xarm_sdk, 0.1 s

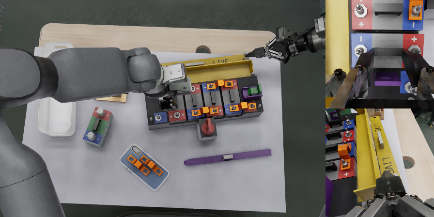R 586 -190 103, -6 85 -52, 100 7 -1, 0. L 441 20 88, 5 -30 -95, -99 -16 0, 36. Camera 108 43 1230, 26 1 -97, 4 -100 0
right.set_servo_cartesian([585.8, -190.1, 102.8, -179.3, -58.7, 93.3])
right.set_gripper_position(0)
left.set_servo_cartesian([440.8, 20.4, 87.8, 179.9, -17.8, -80.7])
left.set_gripper_position(348)

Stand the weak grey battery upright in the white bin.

right.set_servo_cartesian([586.0, -190.0, 102.9, -179.4, -58.7, 93.4])
left.set_servo_cartesian([441.9, 20.5, 120.0, 179.9, -17.9, -80.5])
left.set_gripper_position(0)
